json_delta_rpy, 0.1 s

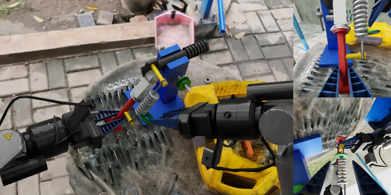R 446 -74 150, 23 76 -60, -62 59 51, 48. L 483 27 64, 50 -85 -19, -86 -51 0, 16. Camera 94 1 849, 50 -5 -87, 3 -100 7

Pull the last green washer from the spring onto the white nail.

{"left": {"grip": 0.00}}
